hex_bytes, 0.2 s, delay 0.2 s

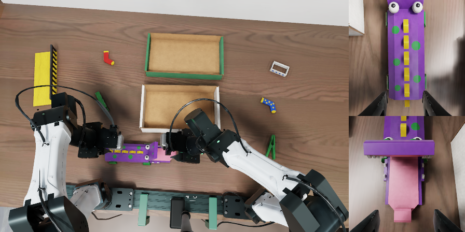R 8 843 158, -62 78 1, 2 1 100, 48. L -199 799 162, 42 91 -2, -4 0 -100, 33. Camera 925, 1 95 31, 100 -1 0

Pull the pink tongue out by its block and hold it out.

7A97EB8778067EE81B7A07F88007FF803808800A5E
